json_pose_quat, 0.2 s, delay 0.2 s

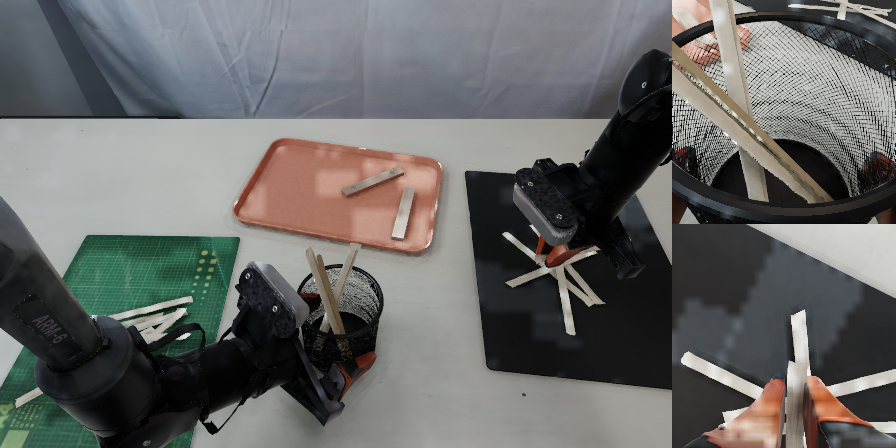R 346 -266 63, 2 13 -99, 96 29 6, 6. L 256 -7 36, 56 -72 -42, -79 -61 0, 86. Camera -12 -14 483, 70 1 -72, 0 -100 -1
{"right": {"position": [0.346, -0.266, 0.063], "rotation": [0.030, -0.594, -0.802, -0.059], "gripper": 0.006}, "left": {"position": [0.256, -0.007, 0.036], "rotation": [0.236, 0.756, -0.371, 0.485], "gripper": 0.086}}

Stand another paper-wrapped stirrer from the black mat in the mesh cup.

{"right": {"position": [0.351, -0.275, 0.119], "rotation": [0.090, -0.656, -0.734, -0.151], "gripper": 0.000}, "left": {"gripper": 0.079}}
